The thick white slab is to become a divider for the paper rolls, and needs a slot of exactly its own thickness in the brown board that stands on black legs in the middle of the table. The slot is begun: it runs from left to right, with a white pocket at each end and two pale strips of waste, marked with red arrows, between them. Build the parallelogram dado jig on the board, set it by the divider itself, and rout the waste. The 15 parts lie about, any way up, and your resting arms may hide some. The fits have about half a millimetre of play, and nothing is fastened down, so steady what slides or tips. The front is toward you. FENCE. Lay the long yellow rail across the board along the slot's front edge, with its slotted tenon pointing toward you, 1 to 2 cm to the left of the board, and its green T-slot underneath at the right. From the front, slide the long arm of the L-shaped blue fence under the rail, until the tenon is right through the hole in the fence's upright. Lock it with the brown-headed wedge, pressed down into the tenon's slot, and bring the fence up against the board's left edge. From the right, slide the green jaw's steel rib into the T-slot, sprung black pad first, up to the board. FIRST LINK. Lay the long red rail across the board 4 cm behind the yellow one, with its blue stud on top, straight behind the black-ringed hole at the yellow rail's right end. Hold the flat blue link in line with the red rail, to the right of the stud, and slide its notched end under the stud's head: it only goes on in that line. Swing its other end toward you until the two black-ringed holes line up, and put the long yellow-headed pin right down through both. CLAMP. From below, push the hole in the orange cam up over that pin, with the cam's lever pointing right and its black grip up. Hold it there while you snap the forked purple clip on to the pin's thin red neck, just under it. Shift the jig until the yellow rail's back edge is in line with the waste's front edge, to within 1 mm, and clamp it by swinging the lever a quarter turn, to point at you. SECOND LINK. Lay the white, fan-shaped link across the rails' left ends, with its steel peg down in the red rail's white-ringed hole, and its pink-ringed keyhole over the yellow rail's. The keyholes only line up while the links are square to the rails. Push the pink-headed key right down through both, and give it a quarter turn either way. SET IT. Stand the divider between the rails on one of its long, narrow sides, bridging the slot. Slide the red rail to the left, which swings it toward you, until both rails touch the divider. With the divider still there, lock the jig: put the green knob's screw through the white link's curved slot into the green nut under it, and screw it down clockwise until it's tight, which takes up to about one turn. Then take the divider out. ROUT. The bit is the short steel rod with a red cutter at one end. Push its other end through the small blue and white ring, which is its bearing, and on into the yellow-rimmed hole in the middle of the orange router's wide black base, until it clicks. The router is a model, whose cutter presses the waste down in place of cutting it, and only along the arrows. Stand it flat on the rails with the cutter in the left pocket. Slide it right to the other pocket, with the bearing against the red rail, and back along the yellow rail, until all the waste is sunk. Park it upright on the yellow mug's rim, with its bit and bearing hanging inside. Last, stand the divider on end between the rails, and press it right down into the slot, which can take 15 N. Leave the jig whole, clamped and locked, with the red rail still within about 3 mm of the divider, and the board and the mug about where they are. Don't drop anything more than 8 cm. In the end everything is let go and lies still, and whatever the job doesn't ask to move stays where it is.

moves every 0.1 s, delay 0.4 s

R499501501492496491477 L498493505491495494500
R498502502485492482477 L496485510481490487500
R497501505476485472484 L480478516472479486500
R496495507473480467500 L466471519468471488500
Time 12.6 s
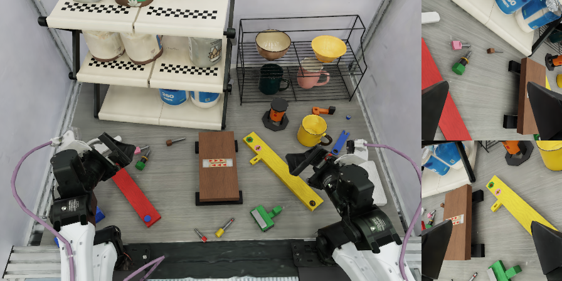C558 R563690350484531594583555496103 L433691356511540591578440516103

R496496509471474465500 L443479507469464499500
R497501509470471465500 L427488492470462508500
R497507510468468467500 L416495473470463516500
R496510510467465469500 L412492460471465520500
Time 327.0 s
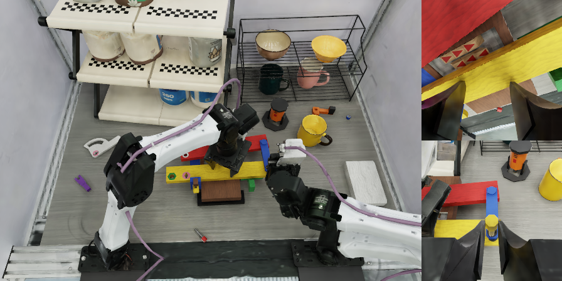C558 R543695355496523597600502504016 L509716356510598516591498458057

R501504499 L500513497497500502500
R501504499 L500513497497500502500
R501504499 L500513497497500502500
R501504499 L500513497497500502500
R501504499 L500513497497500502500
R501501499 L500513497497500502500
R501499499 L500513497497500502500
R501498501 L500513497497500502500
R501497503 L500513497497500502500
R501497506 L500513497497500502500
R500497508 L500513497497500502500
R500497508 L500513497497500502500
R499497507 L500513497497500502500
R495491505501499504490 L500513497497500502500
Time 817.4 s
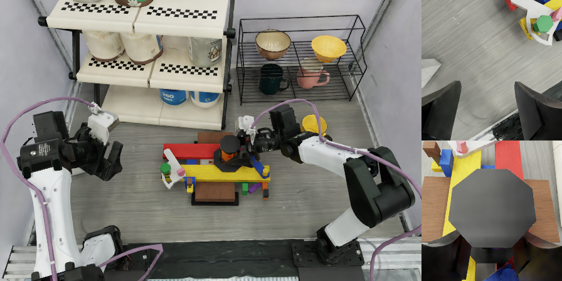C558 R511708363405532505503494600046 L432685347537574556585499447070

R497513485494499497490
R497514486493499497490
R497514486493499497490
R497514486493499497490
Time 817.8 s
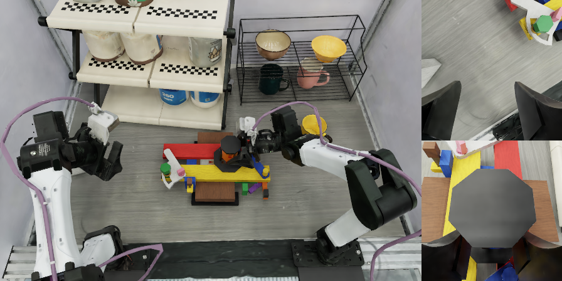C558 R511708363405531507505492600046 L432685347537574556585499447070

R497514486493499497490
R497514486493499497490
R497514486493499497490
R497514486493499497490
R497514486493499497490
R497514486493499497490
R497514486493499497490
R497514486493499497490
R497513492491498496490
R496513497490498495490
R496513497490498495490
R495512495491498496490
R495511493494498497490
R495510490494497498490
R495509487494497498490
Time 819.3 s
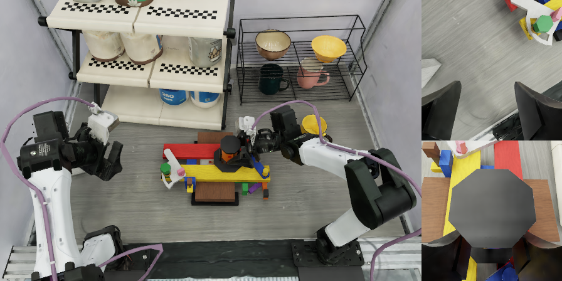C558 R511708363406532506505495600046 L432685347537574556585499447070

R496509486494497498490
R496510484493497498490
R495510481493497498490
R496510480493497498490
R496511478493497498490
R497512478493498498490
R497513477492497497490
R497513478491497497490
R497513478490497497490
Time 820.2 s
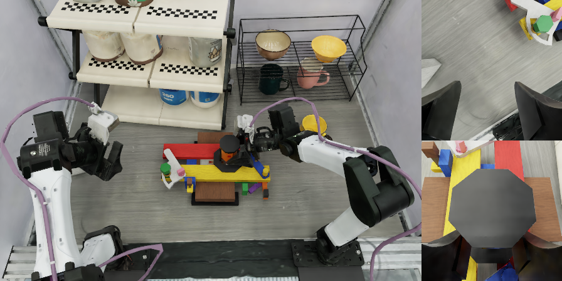C558 R511708364406533505505497600046 L432685347537574556585499447070

R497513478490497497490
R497514478490497497490
R497513478490497497490
R497513478490497497490
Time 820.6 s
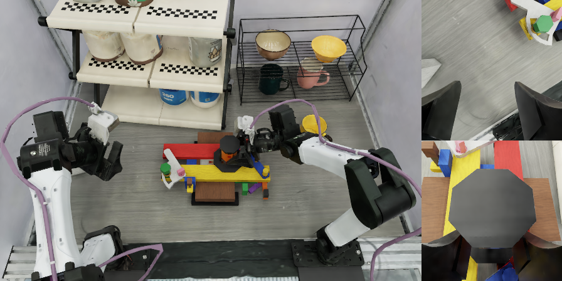C558 R511708363406533507505494600046 L432685347537574556585499447070

R497514478490497497490
R497513478490497498490
R497514478490497498490
R497514478490497498490
R497514478489497497490
R497514478489497497490
R497514478489497497490
R500500500500500500490
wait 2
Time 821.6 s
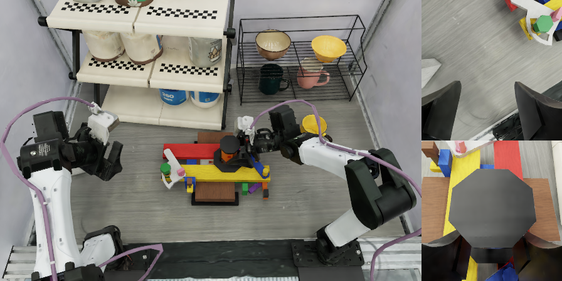C558 R511708363406533507505494600046 L432685347537574556585499447070

R498501497
R498503497497498499490
R497505497494497498490
R495504497494496499490
R494504497495497499490
R494503496496497500490
R493503496497497500490
R493502496498497500490
R493502496498497500490
R493502496498497501490
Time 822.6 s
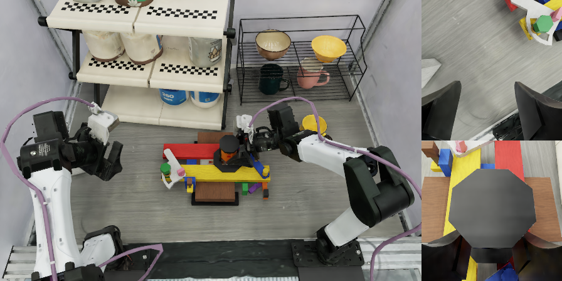C558 R510708364406534505504497600046 L432685347537574556585499447070

R493502496498497501490
R493502496498497501490
R494503496498497500490
R494503496498497500490
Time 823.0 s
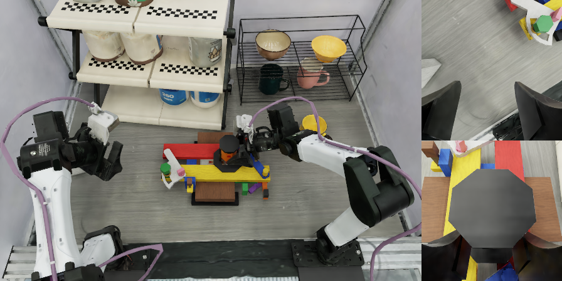C558 R510708364406534505504497600046 L432685347537574556585499447070

R494502496498497500490
R494502496498498500490
R494502496498498501490
R494502496498498501490
R494502496
R494502496
R494502497
